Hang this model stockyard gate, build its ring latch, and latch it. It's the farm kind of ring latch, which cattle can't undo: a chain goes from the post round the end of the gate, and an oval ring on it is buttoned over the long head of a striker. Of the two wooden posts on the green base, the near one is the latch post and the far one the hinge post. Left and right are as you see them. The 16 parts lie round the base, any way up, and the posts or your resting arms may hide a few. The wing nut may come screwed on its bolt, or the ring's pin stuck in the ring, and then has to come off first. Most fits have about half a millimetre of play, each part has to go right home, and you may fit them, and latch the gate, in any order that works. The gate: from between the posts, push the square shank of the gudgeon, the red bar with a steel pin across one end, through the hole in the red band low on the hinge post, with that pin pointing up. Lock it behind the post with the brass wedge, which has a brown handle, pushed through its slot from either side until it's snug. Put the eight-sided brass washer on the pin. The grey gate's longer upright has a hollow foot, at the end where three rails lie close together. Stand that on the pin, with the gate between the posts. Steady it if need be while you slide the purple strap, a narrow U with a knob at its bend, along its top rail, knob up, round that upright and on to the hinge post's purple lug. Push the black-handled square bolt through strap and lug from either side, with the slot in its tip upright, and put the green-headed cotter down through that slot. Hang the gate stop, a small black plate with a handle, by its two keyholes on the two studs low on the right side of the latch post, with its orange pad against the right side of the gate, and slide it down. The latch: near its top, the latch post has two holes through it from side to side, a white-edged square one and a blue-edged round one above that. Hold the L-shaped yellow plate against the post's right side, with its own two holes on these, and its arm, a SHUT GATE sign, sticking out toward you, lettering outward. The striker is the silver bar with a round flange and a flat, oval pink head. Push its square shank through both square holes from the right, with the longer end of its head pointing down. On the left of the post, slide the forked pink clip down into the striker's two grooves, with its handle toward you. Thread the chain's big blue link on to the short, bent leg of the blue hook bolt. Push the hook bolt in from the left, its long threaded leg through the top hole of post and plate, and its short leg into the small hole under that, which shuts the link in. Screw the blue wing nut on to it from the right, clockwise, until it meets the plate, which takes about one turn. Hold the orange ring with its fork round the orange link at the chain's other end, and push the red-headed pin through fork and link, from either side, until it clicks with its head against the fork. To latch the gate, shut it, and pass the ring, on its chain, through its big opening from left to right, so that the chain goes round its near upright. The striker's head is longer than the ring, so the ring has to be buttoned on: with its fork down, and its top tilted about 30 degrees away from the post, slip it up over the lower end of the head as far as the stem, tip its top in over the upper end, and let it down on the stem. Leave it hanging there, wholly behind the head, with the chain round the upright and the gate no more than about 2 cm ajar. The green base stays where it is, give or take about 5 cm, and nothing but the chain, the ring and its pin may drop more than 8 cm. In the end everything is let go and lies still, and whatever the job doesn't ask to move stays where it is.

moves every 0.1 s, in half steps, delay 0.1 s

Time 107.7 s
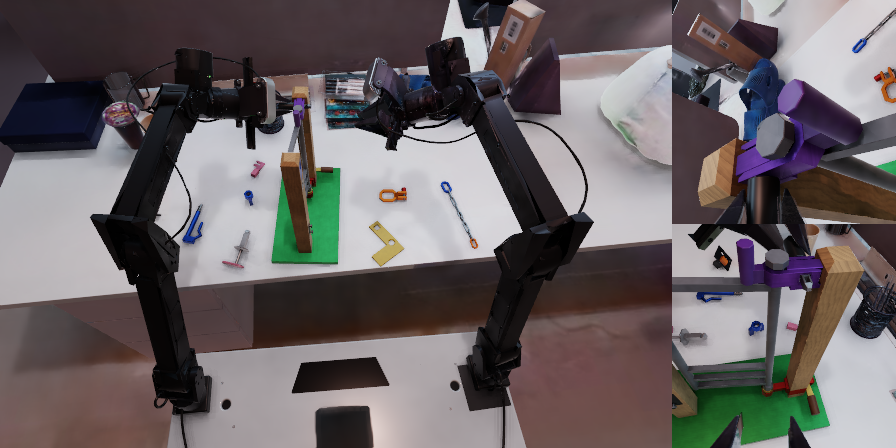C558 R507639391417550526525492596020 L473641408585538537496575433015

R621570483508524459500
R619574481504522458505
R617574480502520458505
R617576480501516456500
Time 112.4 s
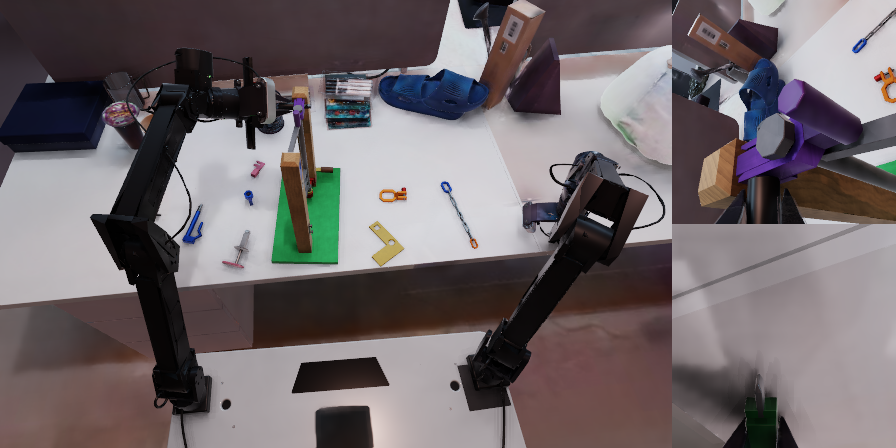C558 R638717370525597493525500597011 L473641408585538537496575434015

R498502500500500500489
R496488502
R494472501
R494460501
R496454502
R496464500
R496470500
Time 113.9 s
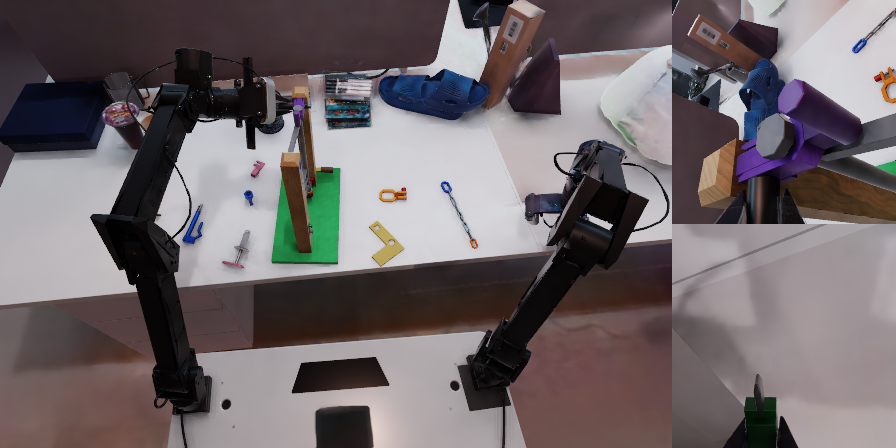C558 R636709371524597493525500597011 L473641408585538537496575434015

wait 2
R489494525508492501490
R477486550518484502490
R454474588532472501490
R438466612540462502490
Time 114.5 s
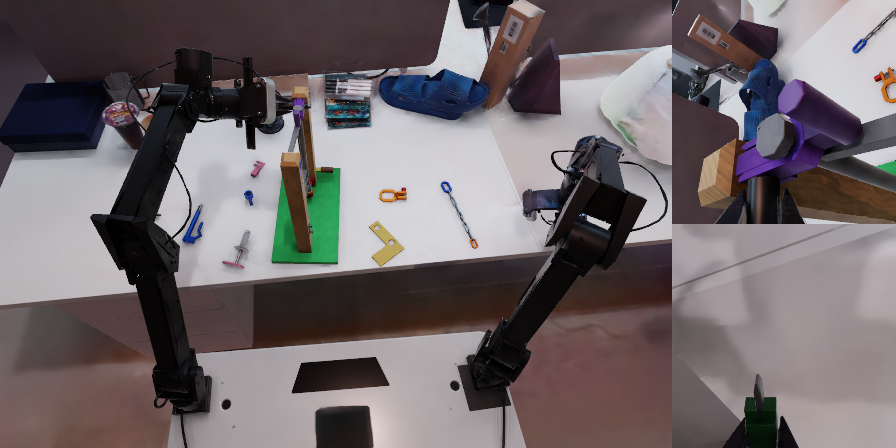C558 R634707376524597501520494598011 L473641408585538537496575434015

R423460618544456503490
R417458616546454503490
R414452611546454503490
R408448609546452503490
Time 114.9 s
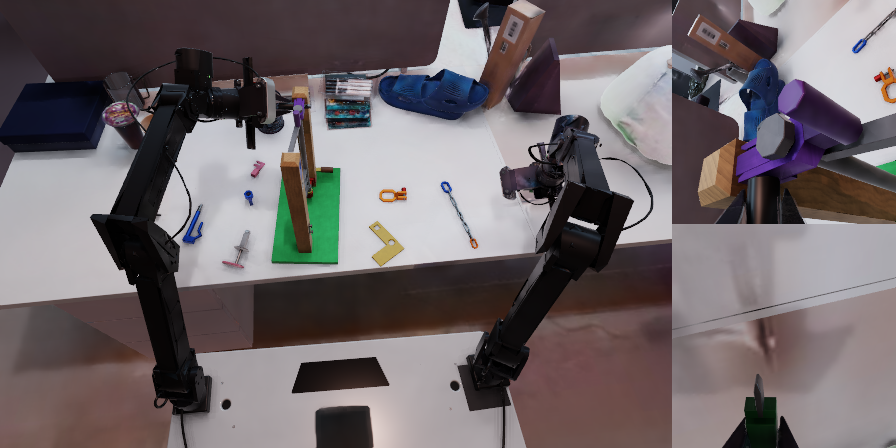C558 R620700398519593533494468594011 L473641408585538537496575434015

R401444600546450503490
R395440593548450501490
R390434585548450501490
R385428578550448501490
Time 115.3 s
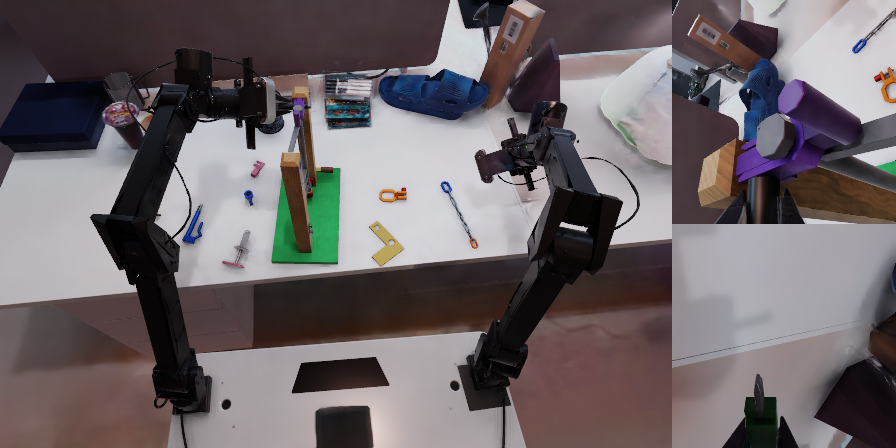C558 R601690416503580560468444576011 L473641408585538537496575433015

R382424568550448501490
R379422559550448499490
R376416549553446498490
R373414539553446498490
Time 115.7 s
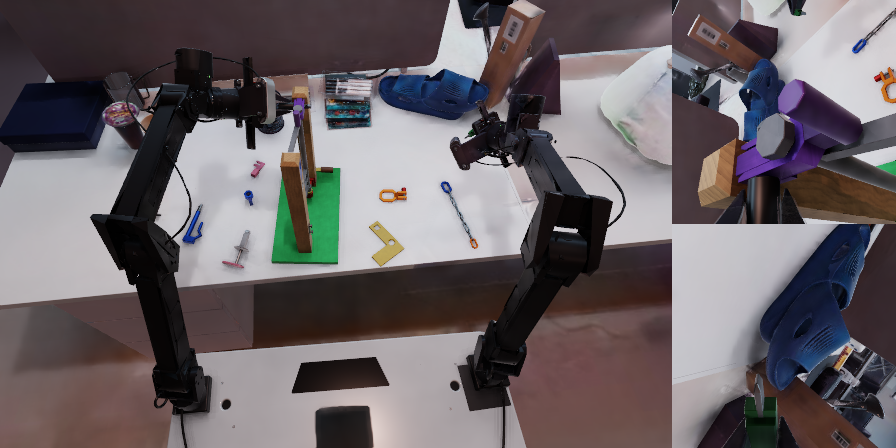C558 R579677429480559578450426544011 L473641408585538537496575433015

R372412527553446498490
R371412518555448496490
R371412506557448496490
R372412496557448496490
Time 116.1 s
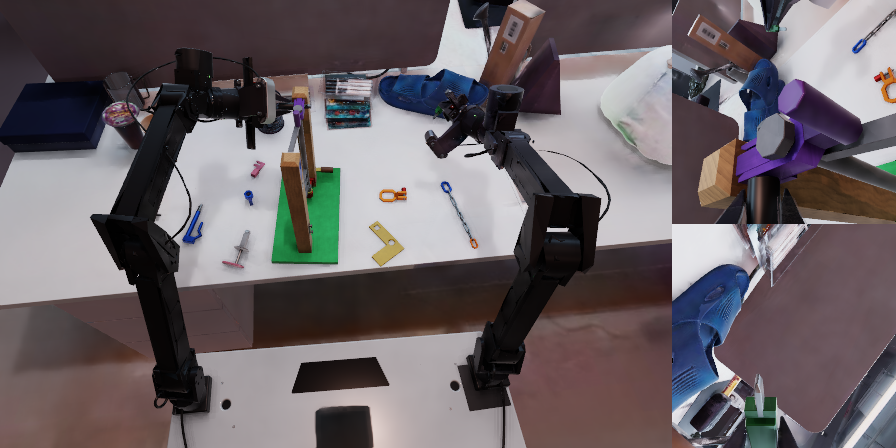C558 R555662434454534582441419501011 L473641408585538537496575433015

R371418486557448494490
R371422480557448494490
R372418470561448494490
R374420460563450497490
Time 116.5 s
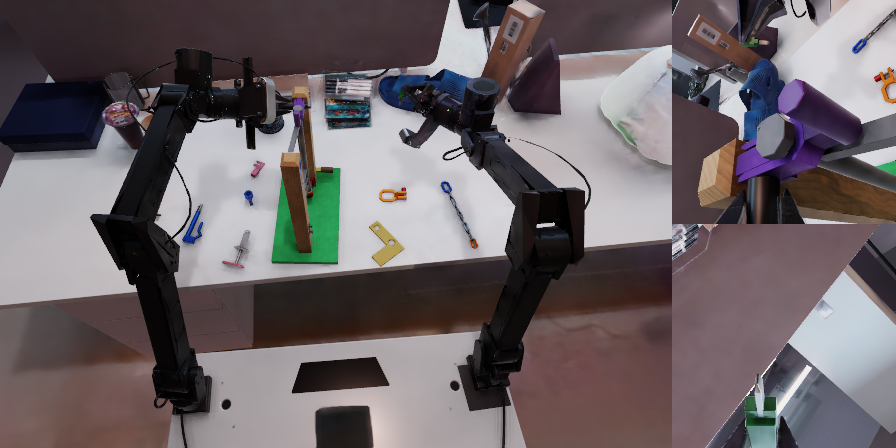C558 R530647432429510570446428457011 L473641408585538537496575433015

R376426453565450497490
R377430447565452497490
R380436439566454499490
R380442433568454499490
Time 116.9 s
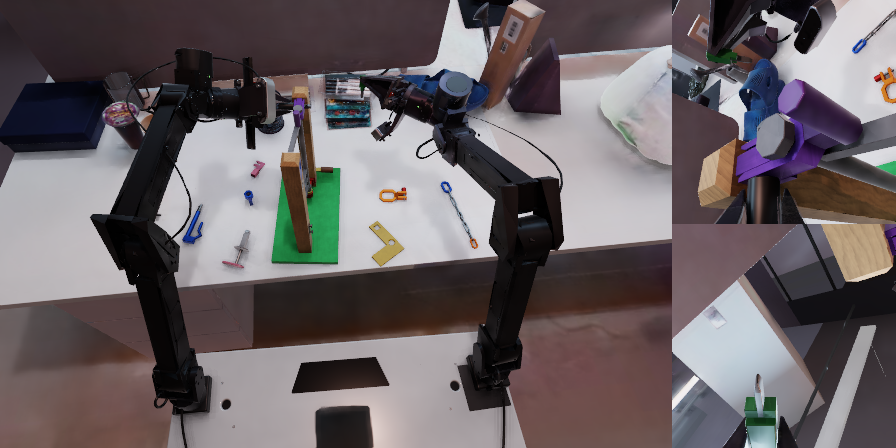C558 R505634424411490544466452419011 L473641408585538537496575433015

R394456434562460501490
R408466438556464502490
R429478448546474503490
R446484458538480504490
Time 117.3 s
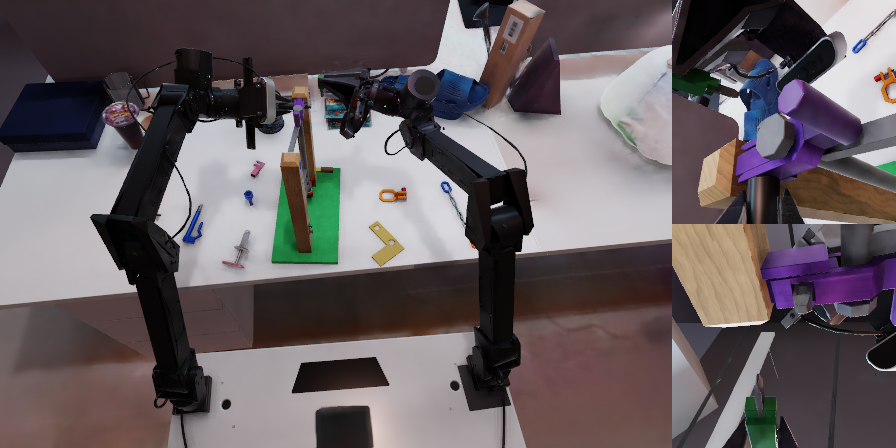C558 R483625411403478511492486401011 L473641408585538537496575433015

R467494472526488505490
R482502484516492504490
R493504491510496501490
R496500496506498501490
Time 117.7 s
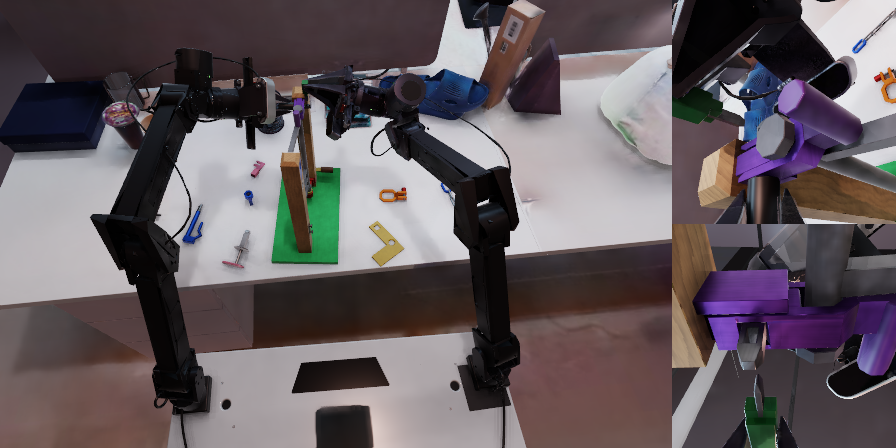C558 R478624407403476503498495400011 L473641408585538537496575433015

R498498496
hold
hold
hold
R498504498
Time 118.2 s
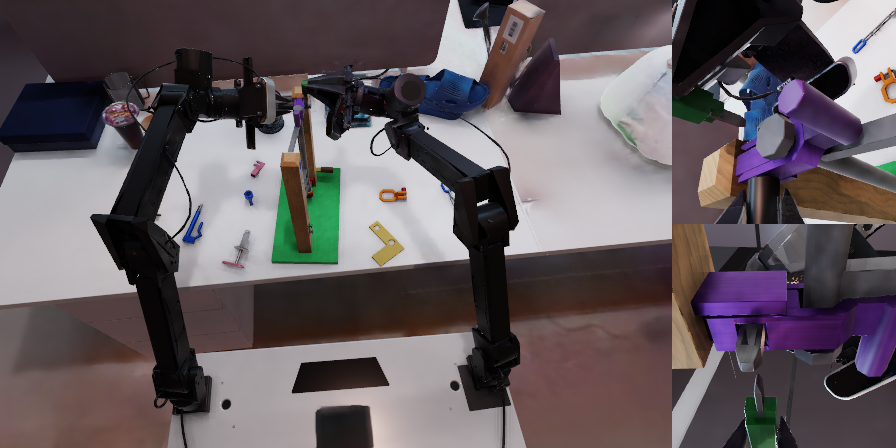C558 R478624407403476503498496400011 L473641408585538537496575433015

R498508500504500500490
R496512500
R496514500
R496514500
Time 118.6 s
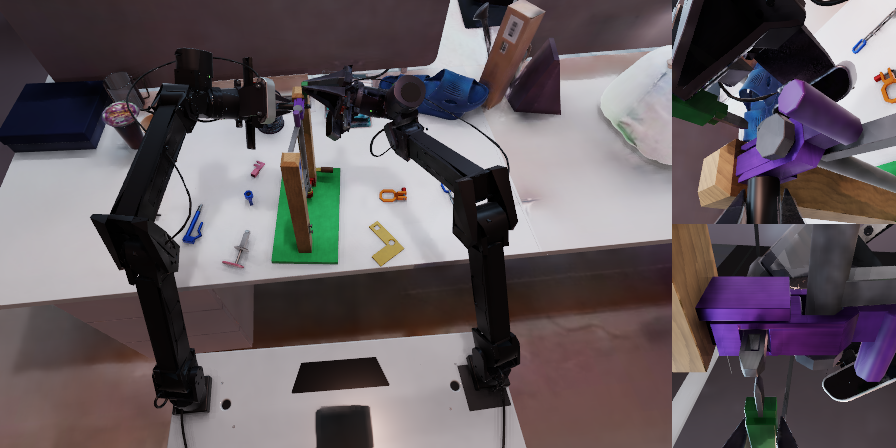C558 R478625407403476502498498400011 L473641408585538537496575433015

R498514500
R498514500
R500514500
R500516500
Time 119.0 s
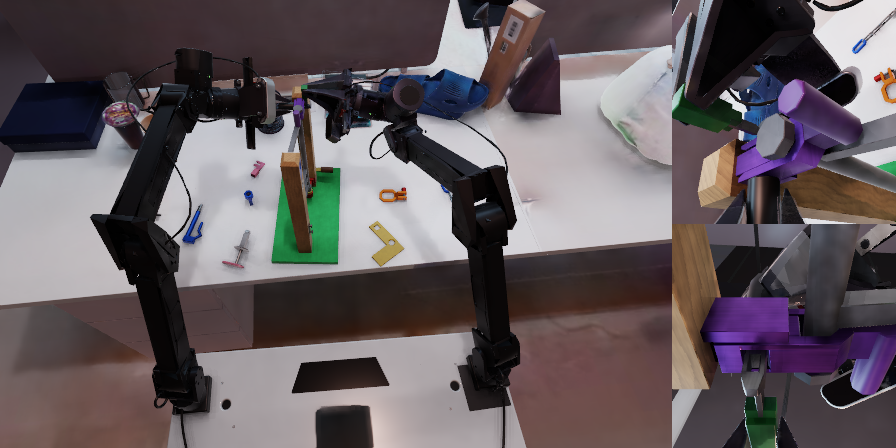C558 R478627407403476502498498400011 L473641408585538537496575433015

R498516500
R498512500
R498510500
R498508500
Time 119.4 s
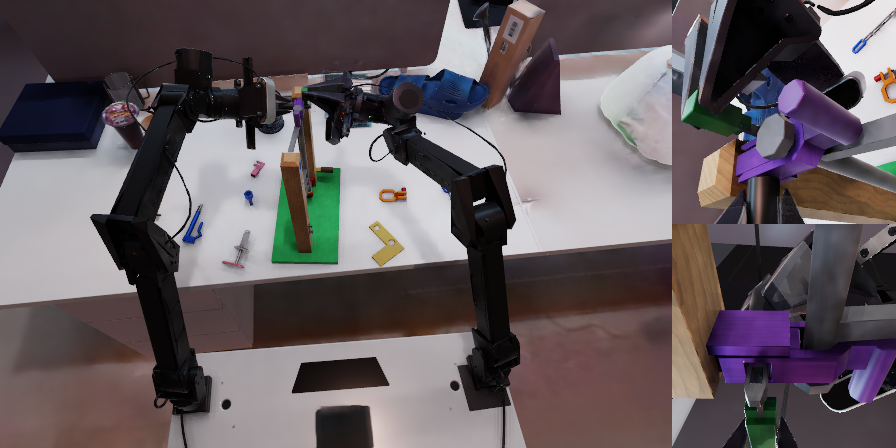C558 R478628407403475503498499400011 L473641408585538537496575433015

R500506500
R500504500
hold
hold
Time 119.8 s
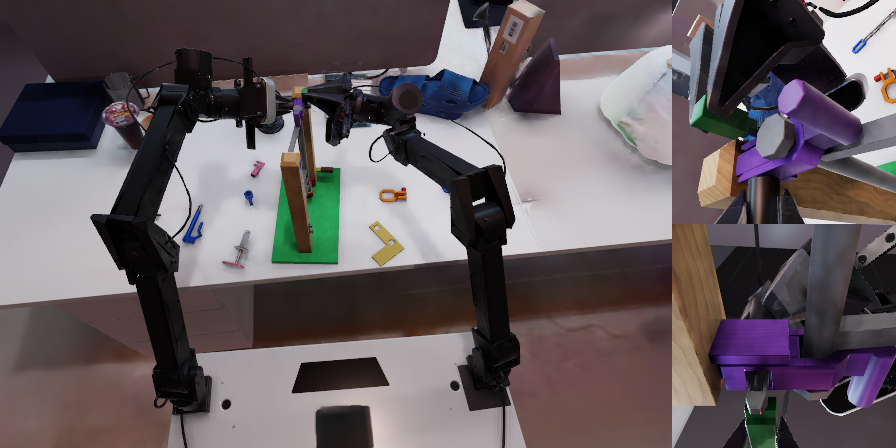C558 R478629407403476502498498400011 L473641408585538537496575433015

hold
R500508500504498500490
R498516498506496503490
R498512498
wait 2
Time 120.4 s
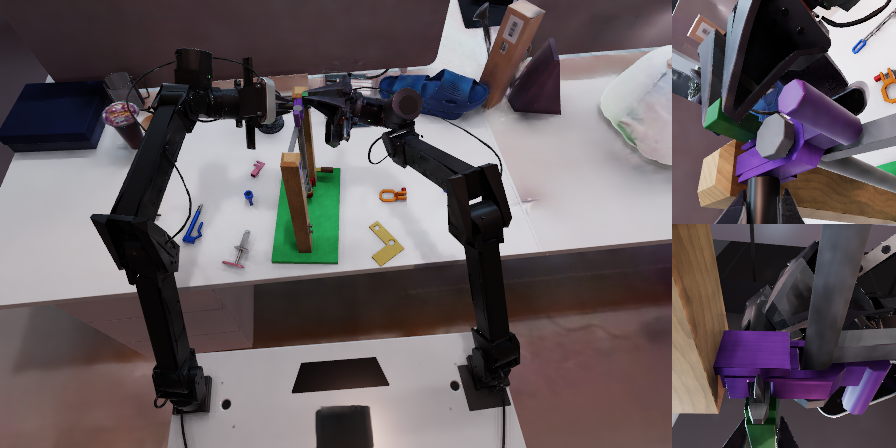C558 R478630407403474500499502400011 L473641408585538537496574433015

hold
hold
R500502500498498500514 L500500500500498502514
R500502500498498500509 L500498500500500502512
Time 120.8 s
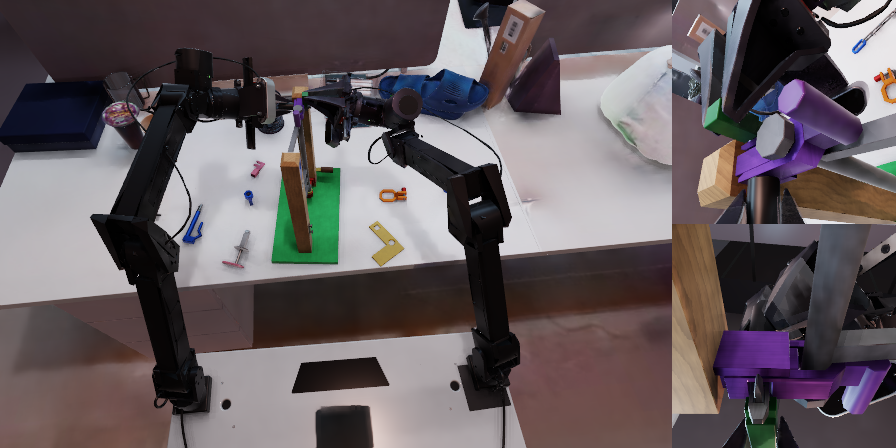C558 R478630407403474500500502400012 L473641408585538536495575433015

R500502500500500500506 L496502504500498502508
R504494502 L489510505498494504500
R518498502 L476508501498494504500
R532504501 L462504496495492506500
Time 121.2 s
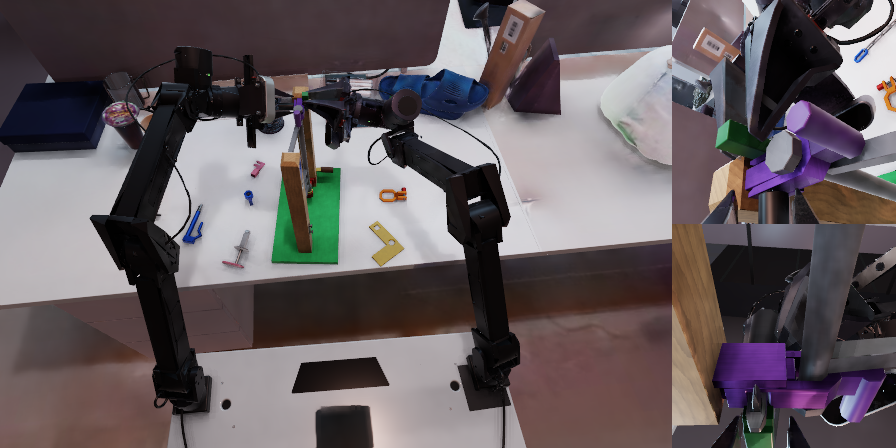C558 R478632406403475499501500400020 L474639407587535535495576435025

R546506499500502500500 L447500492495492506500
R553504496 L430502501495486510500
R539510474486496497500 L414524511483472512500
R525520454471494493500 L414544515469462511500
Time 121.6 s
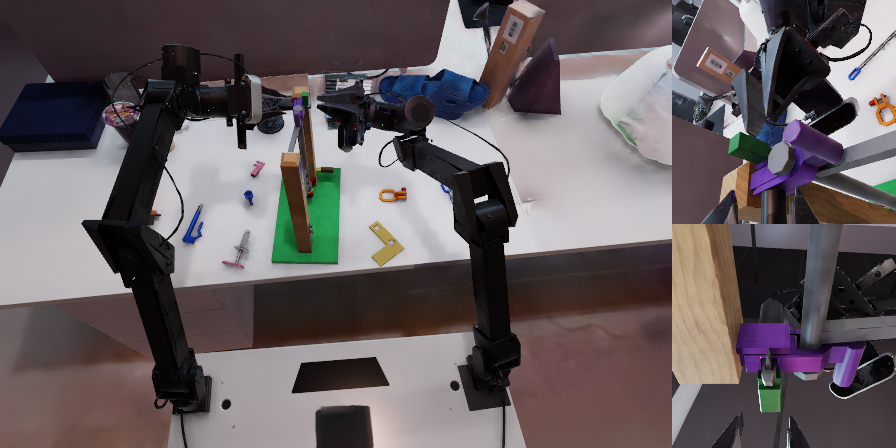C558 R486635407403476501499497400020 L471635402590532531496575434025

R522534422447492488500 L396566513449450505500
R527546402431492485500 L376582513433438503500
R530556391421490484506 L362588511428432500500
R530562387417492483506 L365588504428432498500
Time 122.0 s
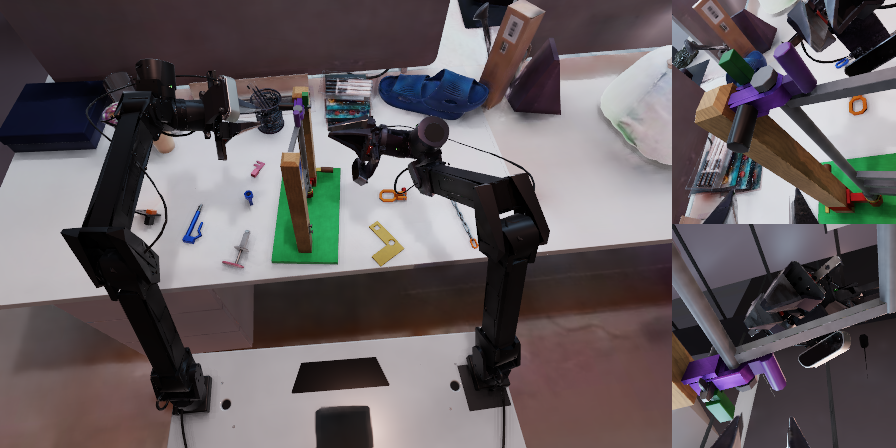C558 R491644391401485504502462407021 L457642399585538538515551415025

R530568385416492481506 L367590498426432496500
R530570385416494481500 L370592494426430496500
R532574385416496481500 L370594490426430494500
R532576387414496481500 L371592486428430492500
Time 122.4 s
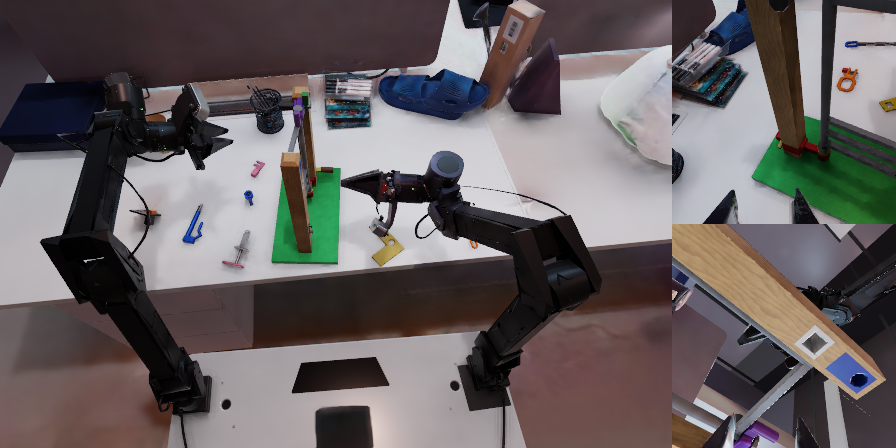C558 R497657366400499504498421439027 L440653394576547545547510412025

R529570399420498479500 L371590484429428490500
R526564408426500480500 L373590482429428488500
R520552426437500483505 L373590480429428486500
R516544441449500485505 L372590476429430486500
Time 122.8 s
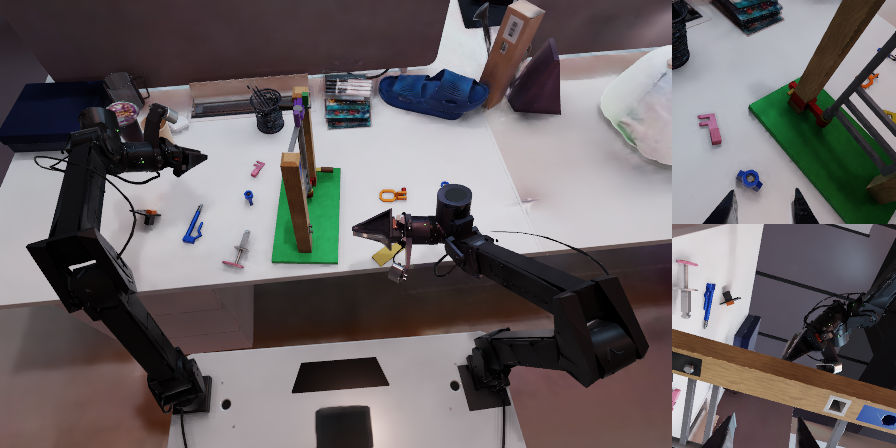C558 R503668346401512500488403481028 L424663390567554550572469438025

R512530459463500488500 L372594476429430484495
R509522469473500493500 L372596472427428484495
R506514485484500496500 L372594470429428482500
R503508492492500499500 L371592466429428482500
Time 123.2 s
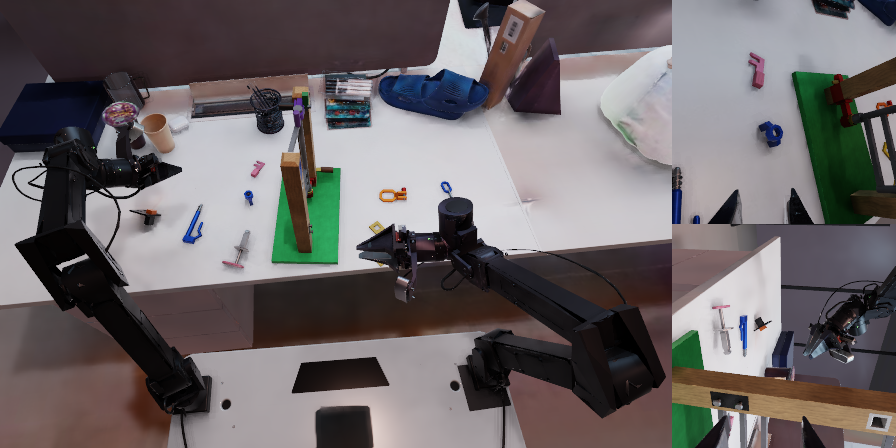C558 R505673339402518498482402501032 L408673388559561552578439483021

R500504496 L369592464432428481500
L369592462432428481500
L374590458436430481500
L378588455438434481500
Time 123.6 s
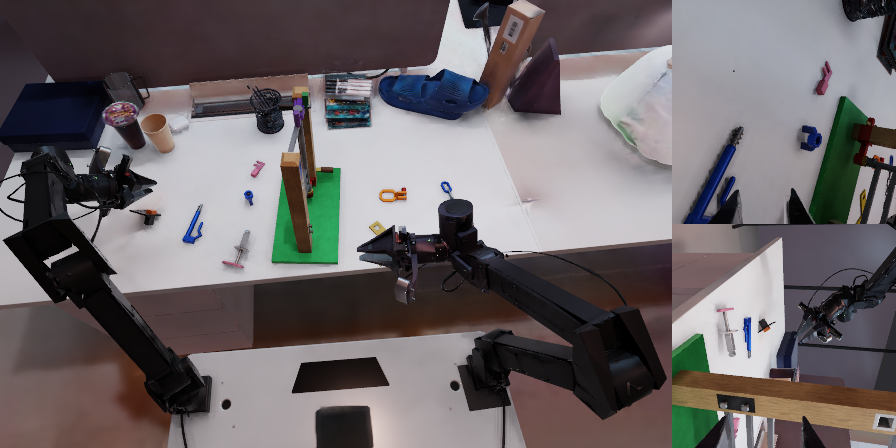C558 R506674338402518498482402503032 L391682386553567552560427534021

L394578456445446486500
L410570456451456491500
L432558459460468498500
L444550460468474503500
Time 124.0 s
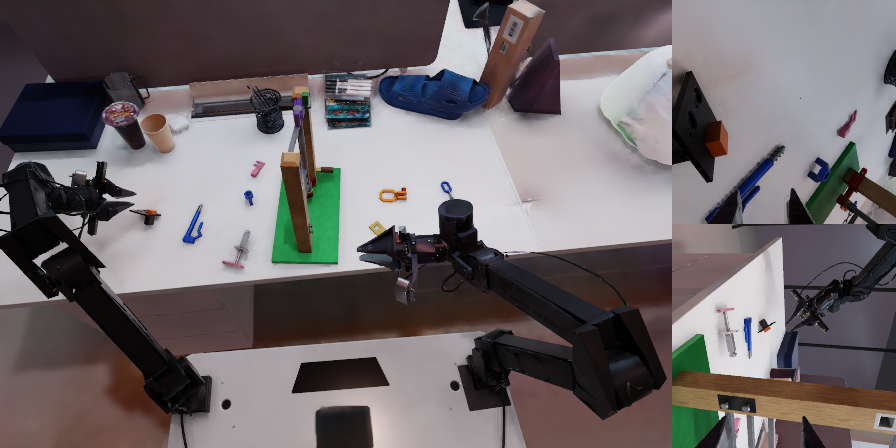C558 R506674338402518498482402503032 L378690385550571550535431563021

L456540461473484507500
L460536463477488510500
L465534466479492512500
L465534466479492512500
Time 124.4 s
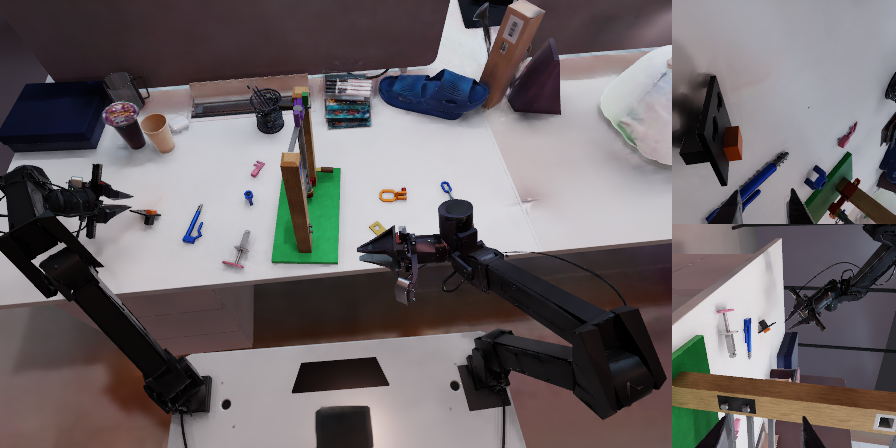C558 R506674338402518497482402503032 L376691385549571550529432568021

L465534466479494512500
L465534466479494512500
L473528471483494510500
L482520480489498509500
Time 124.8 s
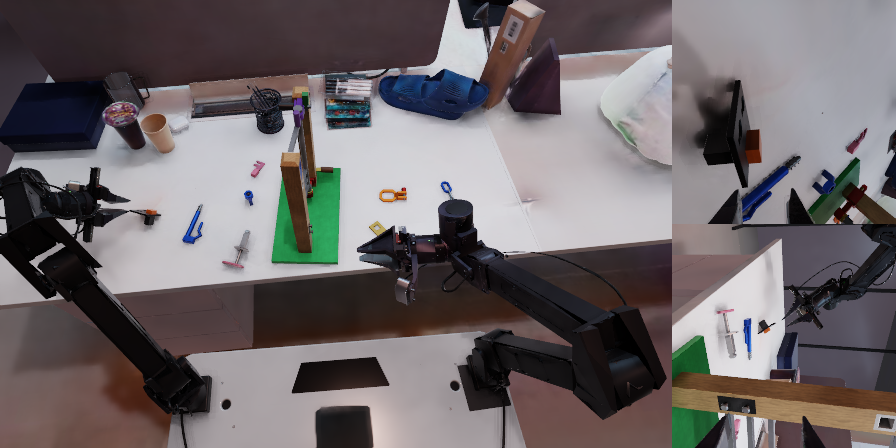C558 R506674338402518497482402504032 L374694383547574548528436572021

L489514487491498507500
L493506493495500506500
L496504496
hold
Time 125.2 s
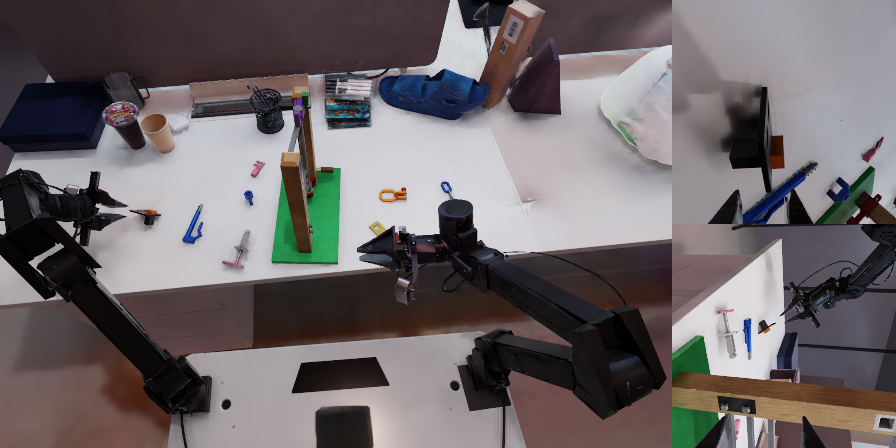C558 R506674338402518497482402504032 L372696381544578545530440574021

hold
hold
L507518509
L516536518
L516538522500498502500
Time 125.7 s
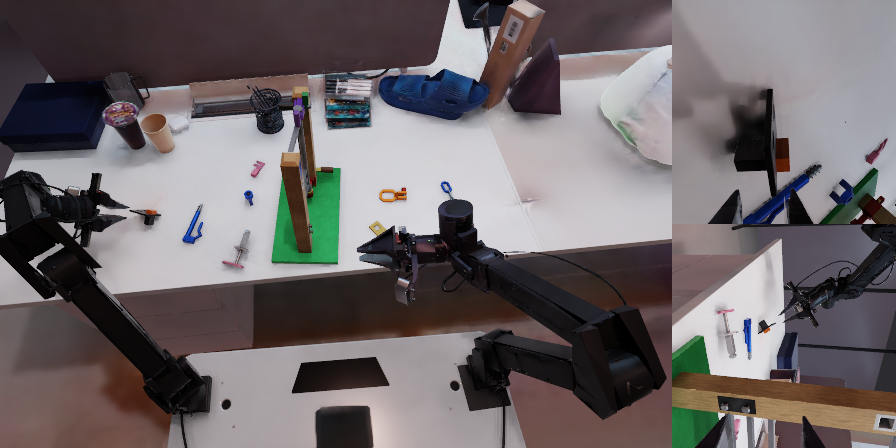C558 R506674338402518497482402504032 L373699381544578544530441575021

L514532522
L508526519
L506522515
L505516511
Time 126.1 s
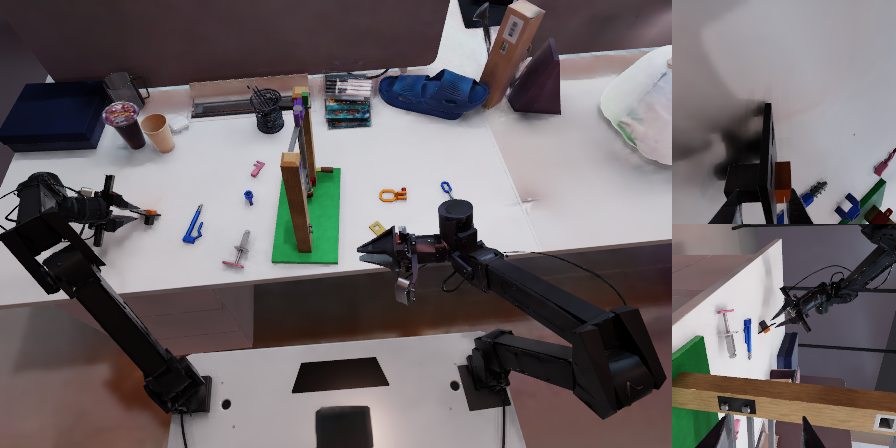C558 R506674338402518497482402504032 L376703384543578545530441575021

L503510506
L502506504500500500480
L500506504500500500480
L500506504500500500493
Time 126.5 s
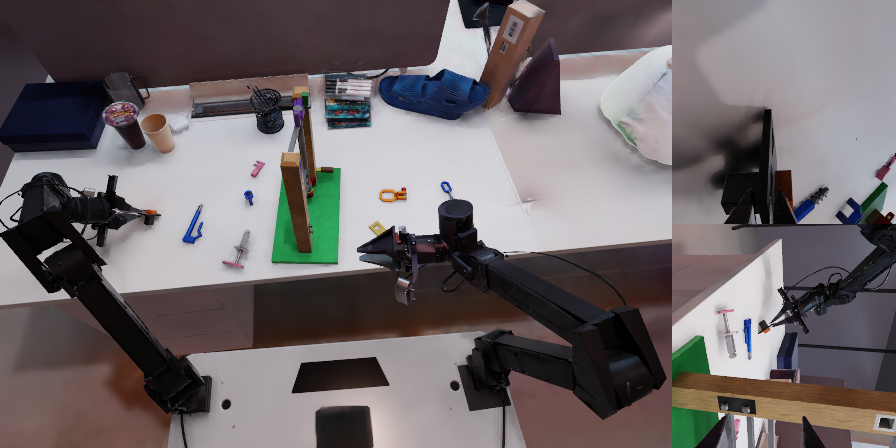C558 R506674338402518497482402504032 L376704385543578545530441574004

L500506502
L500504502
L500506502
L496490498
L493476493
L493466489
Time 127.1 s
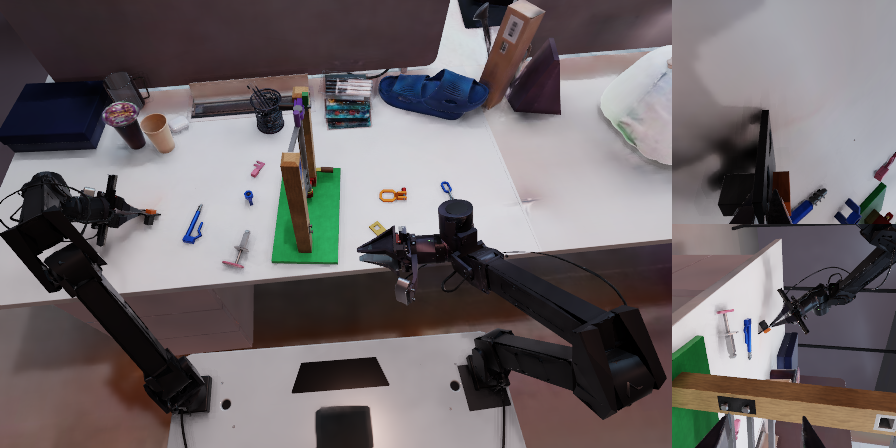C558 R506674338402518497482402504032 L376704385543579544531442575004

L493460489
L495462491
L499464494
L502472496
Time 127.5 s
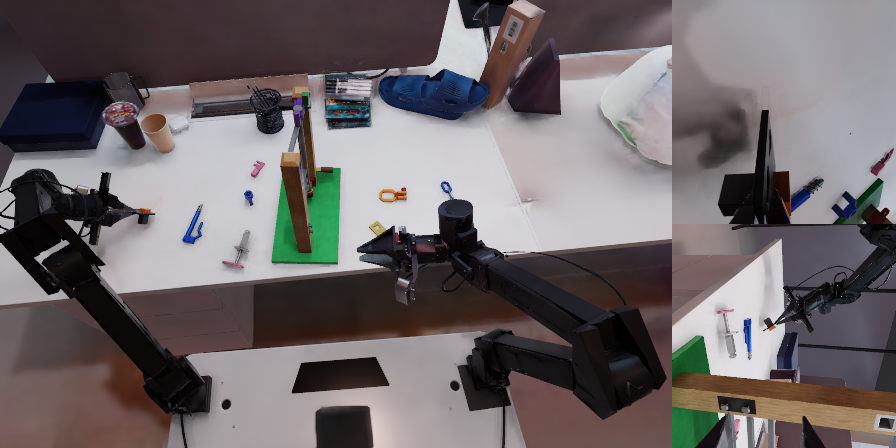C558 R506674338402518497482402504032 L374700384543579543530442576004

L502478498
L502482500
L502482500
L500482500
L500482500
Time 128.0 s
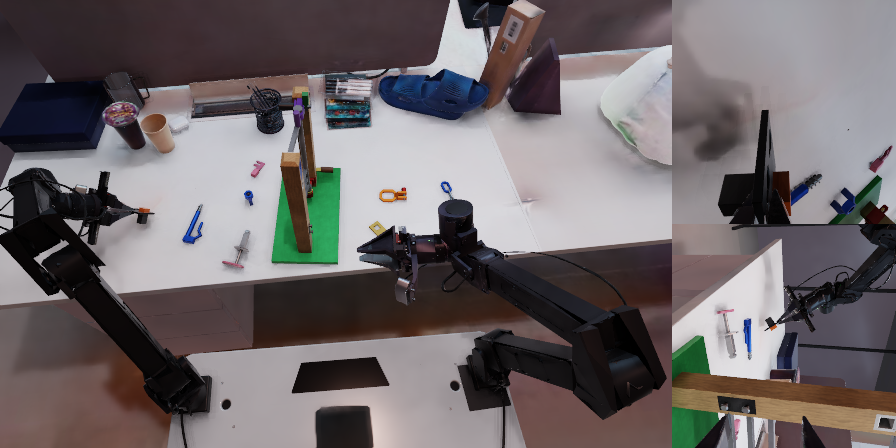C558 R506674338402518497482402504032 L374699383543579543530442576004

L502486500
L504492502
L504496502
hold
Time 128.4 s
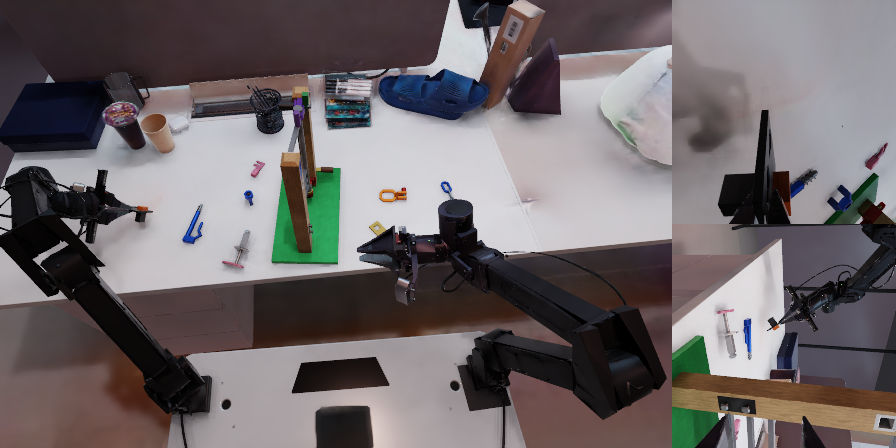C558 R506674338402518497482402504032 L374697383543579544531441575004

hold
hold
hold
R490502501 L508486479505508507497
R480502500500498498500 L514470459508516515497
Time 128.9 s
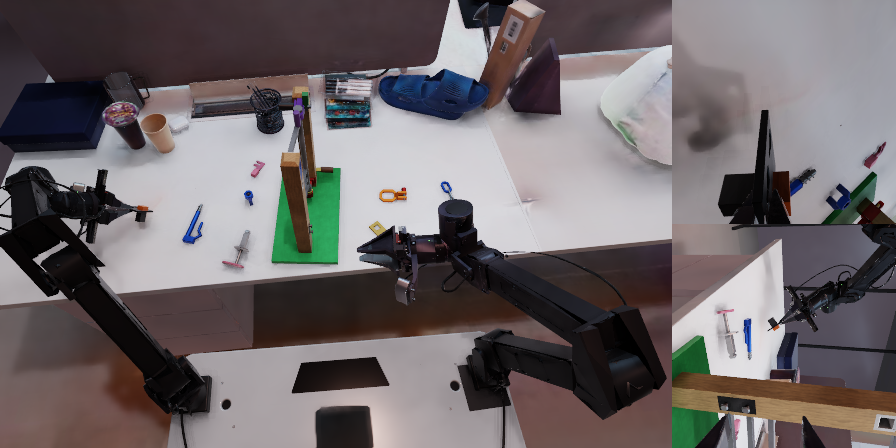C558 R505674338402518497482402504032 L375697383543579544531441574004

R480502502 L540454444513534526497
R481500506 L563452436516550536497
R489498507 L589462441514564540497
R497496508 L602470451514570540497
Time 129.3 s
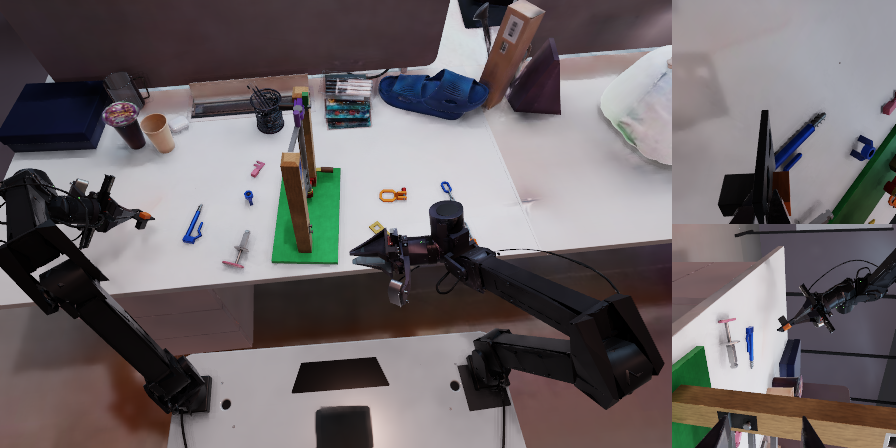C558 R502675337402519495481402504032 L384688372541581542556441558004

R499496506 L609482459512574537497
R499496506 L607488463510574537497
R499496506 L602492465510574535497
R499496506 L598494464510574535497
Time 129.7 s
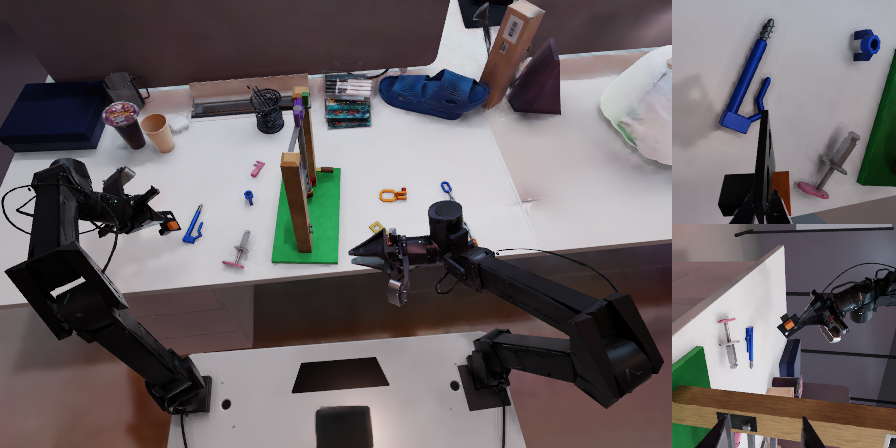C558 R502675337402519495481402504032 L405683363539586531587454517004

R500496504 L594496466511574533497
L590498465511574531497
L584500465513574532497
L580500464513574530497
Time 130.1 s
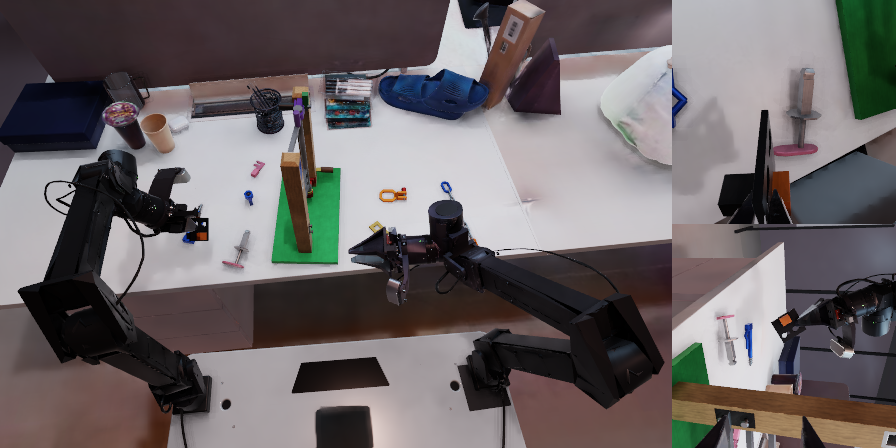C558 R501675337402519496481402504032 L423681355535591521591472469004

L574500464513574530497
L572500463515574530497
L568498463515574528497
L564498465515574526497
